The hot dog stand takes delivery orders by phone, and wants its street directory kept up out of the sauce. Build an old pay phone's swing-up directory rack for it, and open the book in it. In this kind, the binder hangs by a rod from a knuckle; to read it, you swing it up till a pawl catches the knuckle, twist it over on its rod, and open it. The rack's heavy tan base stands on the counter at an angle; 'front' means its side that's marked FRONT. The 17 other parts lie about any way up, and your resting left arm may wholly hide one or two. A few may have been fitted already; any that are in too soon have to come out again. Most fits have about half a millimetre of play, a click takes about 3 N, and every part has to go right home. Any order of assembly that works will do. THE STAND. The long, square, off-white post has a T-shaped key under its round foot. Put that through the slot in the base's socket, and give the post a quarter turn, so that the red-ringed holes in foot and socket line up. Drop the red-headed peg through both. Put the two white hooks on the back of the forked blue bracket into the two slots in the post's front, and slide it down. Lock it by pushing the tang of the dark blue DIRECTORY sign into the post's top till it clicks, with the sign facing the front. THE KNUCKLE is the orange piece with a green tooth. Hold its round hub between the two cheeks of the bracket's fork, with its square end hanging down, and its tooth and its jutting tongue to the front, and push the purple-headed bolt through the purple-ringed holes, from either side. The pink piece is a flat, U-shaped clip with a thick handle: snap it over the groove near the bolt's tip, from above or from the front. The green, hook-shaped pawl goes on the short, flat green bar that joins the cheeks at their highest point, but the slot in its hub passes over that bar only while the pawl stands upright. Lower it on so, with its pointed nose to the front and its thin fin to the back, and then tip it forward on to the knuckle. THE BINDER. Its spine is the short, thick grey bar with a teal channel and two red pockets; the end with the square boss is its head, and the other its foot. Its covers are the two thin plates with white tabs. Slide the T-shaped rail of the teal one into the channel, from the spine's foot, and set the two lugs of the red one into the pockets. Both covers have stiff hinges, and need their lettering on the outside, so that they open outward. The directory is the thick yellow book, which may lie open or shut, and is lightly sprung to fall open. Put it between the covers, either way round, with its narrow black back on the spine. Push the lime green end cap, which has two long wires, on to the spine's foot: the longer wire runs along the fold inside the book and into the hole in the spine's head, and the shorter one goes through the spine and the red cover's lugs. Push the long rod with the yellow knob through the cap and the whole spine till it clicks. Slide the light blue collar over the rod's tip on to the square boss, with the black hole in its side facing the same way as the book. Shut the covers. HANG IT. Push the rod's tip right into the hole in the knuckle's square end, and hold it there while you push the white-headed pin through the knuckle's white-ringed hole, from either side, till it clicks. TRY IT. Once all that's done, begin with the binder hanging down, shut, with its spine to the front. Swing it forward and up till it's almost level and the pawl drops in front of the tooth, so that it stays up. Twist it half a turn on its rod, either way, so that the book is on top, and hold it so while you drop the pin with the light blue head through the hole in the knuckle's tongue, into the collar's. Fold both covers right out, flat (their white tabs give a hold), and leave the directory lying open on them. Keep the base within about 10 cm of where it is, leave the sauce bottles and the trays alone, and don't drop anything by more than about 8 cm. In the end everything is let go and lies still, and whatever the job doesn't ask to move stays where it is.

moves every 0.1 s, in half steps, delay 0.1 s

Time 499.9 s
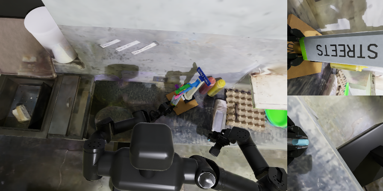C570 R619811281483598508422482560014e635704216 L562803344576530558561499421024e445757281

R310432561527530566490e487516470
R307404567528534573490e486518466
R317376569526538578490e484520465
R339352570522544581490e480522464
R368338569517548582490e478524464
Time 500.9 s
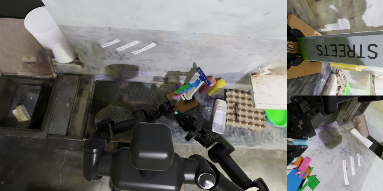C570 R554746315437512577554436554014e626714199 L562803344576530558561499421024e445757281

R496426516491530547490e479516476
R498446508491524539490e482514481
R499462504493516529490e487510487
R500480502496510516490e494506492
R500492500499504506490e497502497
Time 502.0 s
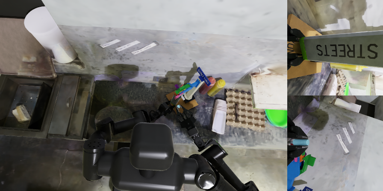C570 R553730318456498590584465541014e621718194 L562803344577530556559498419024e445757282

L474502496498530510490
L477500494496532509490
L484500498499518506490
L483500502499514506490
L485502494497520505490
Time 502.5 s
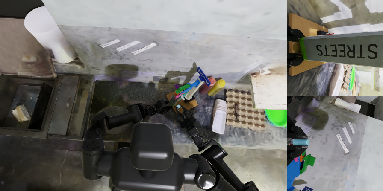C570 R553730318456498590585465541014e621718194 L558803341586537536540498408024e438752288

L481500502498518508490
L481502504498518508490
L481500502497520505490
L480502506497518505490
L484502508499510506490
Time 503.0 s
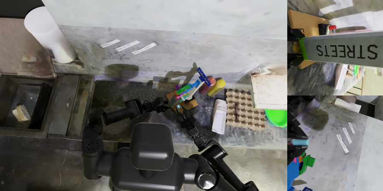C570 R553730318456498590585465541014e621718194 L555803340589541519522497402024e435748292

L490502508
L495502503
hold
L498502501
L498502501
L498502501
L498502501
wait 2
L498500501500500500527
L498500501500500500527
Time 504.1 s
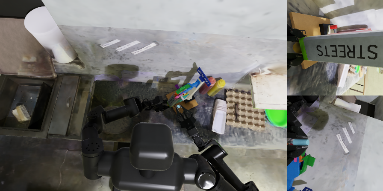C570 R553730318456498590585465541014e621718194 L554803340589543516519497402025e434746294

L500500502500500500523
L500502500500500500507
hold
hold
hold
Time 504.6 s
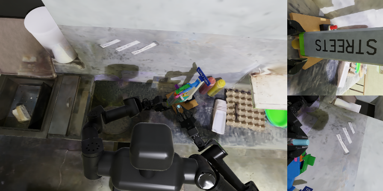C570 R553730318456498590585465541014e621718194 L554803341589543516519497402049e434746293

L486490497501496496521
L471480491501494494521
L463474491504494493515
L462478489504494493500
L473484485505488487500
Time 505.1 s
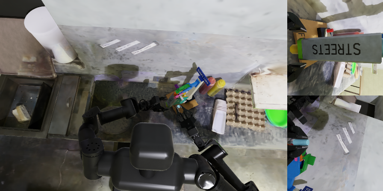C570 R553730318456498590585465541014e621718194 L549797340590538521523499403069e428746291

L485480484509480480500
L493480478508478477500
L493482480508478477500
L492480484510478476500
L494482482510478476500
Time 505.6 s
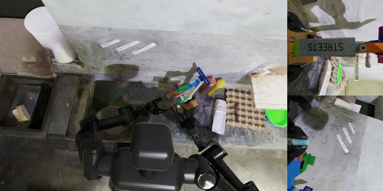C570 R553730318456498590585465541014e621718194 L546788338590515540540502409069e423750283

L502496484503486486500
L508506485
L506506493
L506504493
L506506493
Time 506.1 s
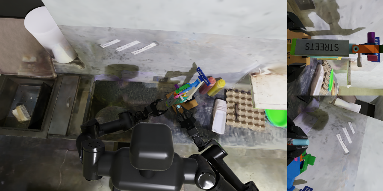C570 R553730318456498590585465541014e621718194 L545787337587506548548502412069e424754278

L506506493
L506504493
L505502495
L503502497
hold
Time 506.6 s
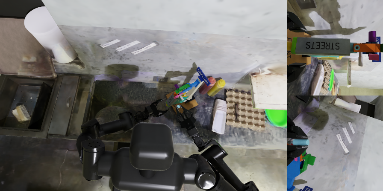C570 R553730318456498590585465541014e621718194 L545787337587507548548501412069e425754278

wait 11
L510502509500512500500
L518504519498522500500
L517502533500522500500
L517502533502522500500
L523502526502512500500
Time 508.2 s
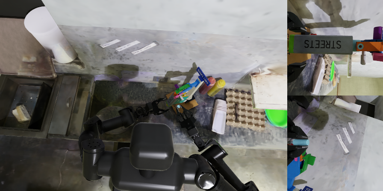C570 R553730318456498590585465541014e621718194 L549789338594507533534500406069e429753281

L525498523
L530498513
L528500513
L516498510500498500460
L504498507500498500460
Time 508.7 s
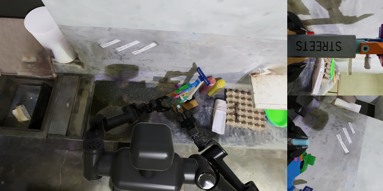C570 R553730318456498590585465541014e621718194 L556789342595507531531500405064e436754285

L499498506500500500460
L499498504500500500460
L499498504500500500460
L500498502500500500460
L485496494496494509490
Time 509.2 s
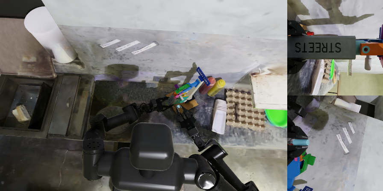C570 R553730318456498590585465541014e621718194 L556789342595507531531500405048e435753285

L472494487492486517490
L456488479492484523490
L454486477492484525490
L451480474489490528490
L449476473489494530490
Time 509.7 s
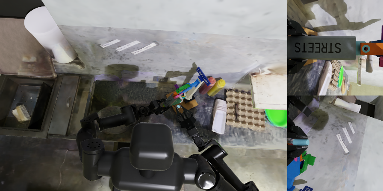C570 R553730318456498590585465541014e621718194 L549788338587527541543499410048e424749285

L448472477489498530490
L452468476485500529490
L453464481487500530490
L453462482489500530490
L454458485489500530490
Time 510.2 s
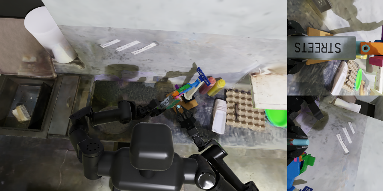C570 R553730318456498590585465541014e621718194 L538782331575555537546498411048e415738291

L455456489489502530490
L459454492489502530490
L465452490487500530490
L472450489487500530490
L473448493489502530490
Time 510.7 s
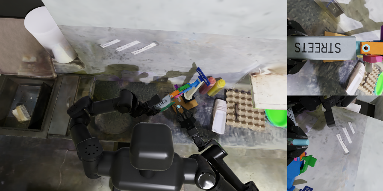C570 R553730318456498590585465541014e621718194 L527772326556579527546498411048e418728301

L476448496489502528490
L478448497487502530490
L482446498487502530490
L483444502489500530490
L494478507500500510490
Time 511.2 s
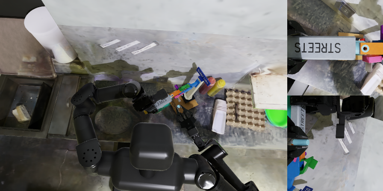C570 R553730318456498590585465541014e621718194 L521759323532594514545497411048e428713313

L505512514510500492490
L506526501506500485490
L503518503503498486490
L500508502502498492490
L499506504502498492490
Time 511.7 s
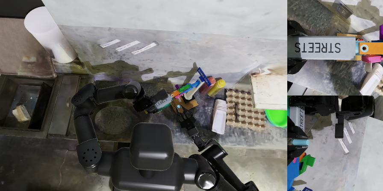C570 R553730318456498590585465541014e621718194 L523761324537591518544500410048e428714312

L501510506504498491490
L501512506504498491490
L501510504502498492490
L499508504502498492490
L497504503501498494490
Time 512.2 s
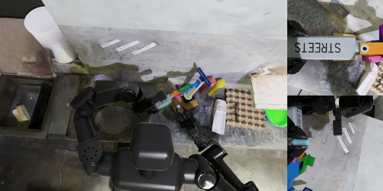C570 R553730318456498590585465541014e621718194 L524764325543588521544500410048e425719310

L495500503
L495498503
L495498505
L495498505
L495498505
L497500503
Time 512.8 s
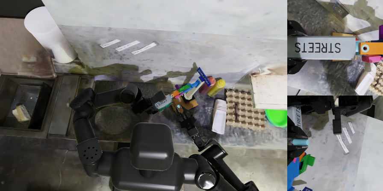C570 R553730318456498590585465541014e621718194 L524764325544587521544499410048e424720309

hold
hold
hold
L500500502500498500530
L500500500500500500530
L498500500500500502527
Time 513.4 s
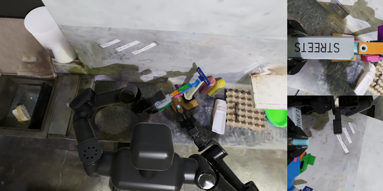C570 R553730318456498590585465541014e621718194 L524764325544587522545499411058e424720308

L496504499500500502510
hold
hold
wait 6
L491496496508500485500
L483494492515500473500
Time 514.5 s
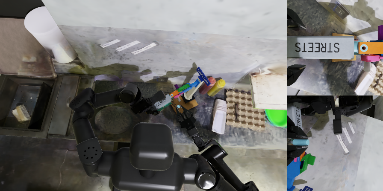C570 R553730318456498590585466541014e621718194 L524764325546586523545500411076e422721307

L478496482516500467500
L480498479517502465500
L479506476516502467500
L481510477516500467500
L483516477516500469500
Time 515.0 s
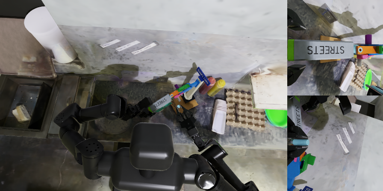C570 R553730318456498590585466541014e621718194 L519764324568564536545502411076e402729288

L483522475514502468500
L485526478512502468500
L486532480512500468500
L489536487514500468500
L491540487513500470500
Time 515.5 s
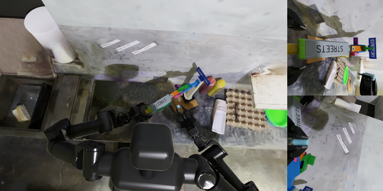C570 R553730318456498590585466541014e621718194 L516766322584533544546503411076e391730269

L495540495513500470500
L505534495514502466500
L511532498514500468500
L514530501513500472500
L516522502510500478500
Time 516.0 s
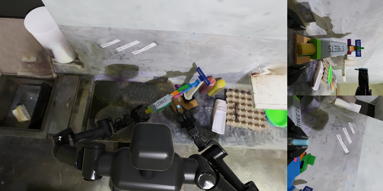C570 R553730318456498590585466541014e621718194 L514774322589502546546504411076e396740261

L514516503506500485485
L516510504506500485485
L518506504508500485489
L518508504508500485500
L515506506508500485500
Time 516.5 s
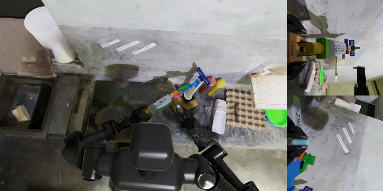C570 R553730318456498590585466541014e621718194 L516778322588487546547504412063e405750260

L514504503504500491500
L510498502
L508492500
L508492500
L509492498
L509492498
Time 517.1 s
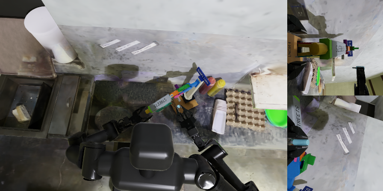C570 R553730318456498590585466541014e621718194 L517780323587482546547504412063e410753260

L506494499
L504496499
L504496501
L502498500
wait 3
L513496505500500500495
L526492512500500498495
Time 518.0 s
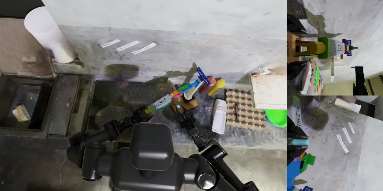C570 R553730318456498590585466541014e621718194 L518779323587481545547504412062e411754260

L531488516
L531492516
L527494517
L527492517
L525494516
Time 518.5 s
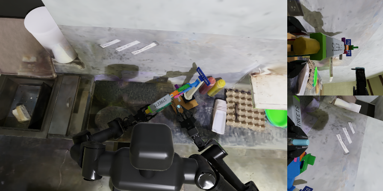C570 R553730318456498590585466541014e621718194 L526776326587480545546503412059e415756263

L525494514
L514498510500500500460
L505502503500500500460
L500502502500500502460
L500502500500500502469
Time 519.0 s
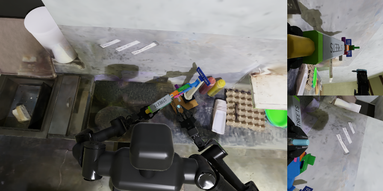C570 R553730318456498590585466541014e621718194 L530776329587480545547503412032e418757265

L498502500500500500468
L496502501500500500468
L493498504510494509490
L488494507520486519490
L479492511523484522490
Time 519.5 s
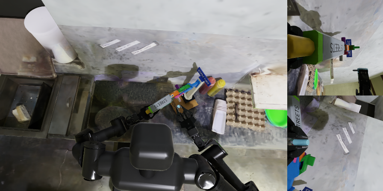C570 R553730318456498590585466541014e621718194 L530775329586481547549510414032e417756265

L478490515526486521490
L478490515528486521490
L478486513527486523490
L477484511527486523490
L476484513528486521490
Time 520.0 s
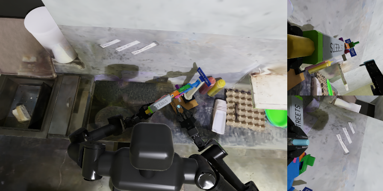C570 R553730318456498590585466541014e621718194 L526772332583486555555540427032e411752265

L478484513528486519490
L481486512528486519490
L483486510529486517490
L483486510529486515490
L483486510529488515490
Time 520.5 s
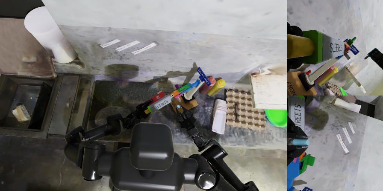C570 R553730318456498590585466541014e621718194 L522768335578484561554566448032e407750265

L483486510531488516490
L486484509531486516490
L486484507531486516490
L487484503529488515490
L487484503529488515490
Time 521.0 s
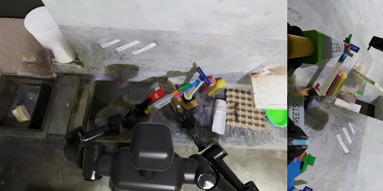C570 R553730318456498590585466541014e621718194 L519765337573477564548584476032e406749265

L487482501529488515490
L488482499529486515490
L488482497531486516490
L490482498529488515490
L491482496529488515490
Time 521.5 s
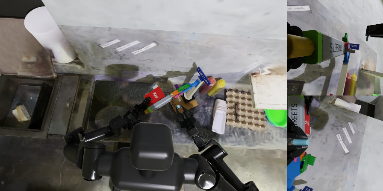C570 R553730318456498590585466541014e621718194 L517760338569469565536593506032e406749264

L491482496529488515490
L493482494529488515490
L496482493531488516490
L498484491530488513490
L498484491530488513490
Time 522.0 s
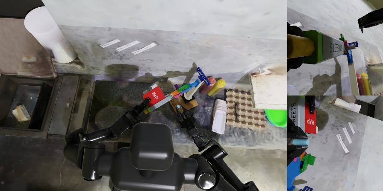C570 R553730318456498590585466541014e621718194 L515755337567461563519591536032e406750263

L498484489530486513490
L498484489530486513490
L501486488528488513490
L501484488529488515490
L501486488529486515490
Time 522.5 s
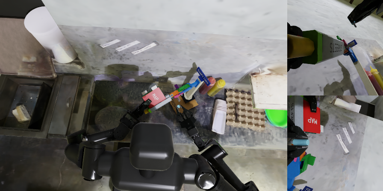C570 R553730318456498590585466541014e621718194 L514751334566453559501579561032e408752263

L501486488530488513490
L503488486530488513490
L503488486531486516490
L504488484531486516490
L504490484530488513490
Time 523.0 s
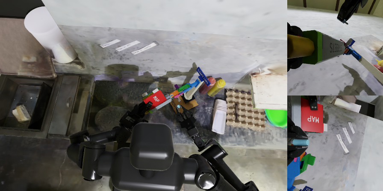C570 R553730318456498590585466541014e621718194 L515748331566447553482557580032e411753263

L506490485530488513490
L506490485531488516490
L506492485531486516490
L506494485530486513490
L502496492517492506490
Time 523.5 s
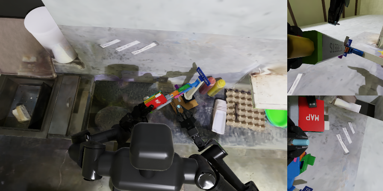C570 R553730318456498590585466541014e621718194 L516746326569443545466529589032e413754263

L501496494515494506490
L505496489520492509490
L504496491519492509490
L504496491519492509490
L505498487522490510490
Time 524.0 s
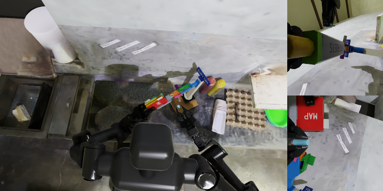C570 R553730318456498590585466541014e621718194 L517745324571442540458511590032e414755262

L505498489520490509490
L501498496509496504490
hold
hold
hold
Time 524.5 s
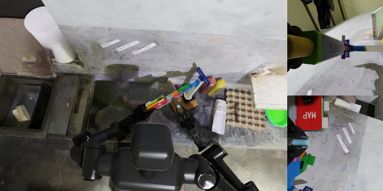C570 R553730318456498590585466541014e622718194 L518745322572442537454499589032e415756262

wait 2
R497500503e501504504
R493500513e506514518
R486498525501500502490e510526535
R477496536503500505490e514534553
R471498542e517536566
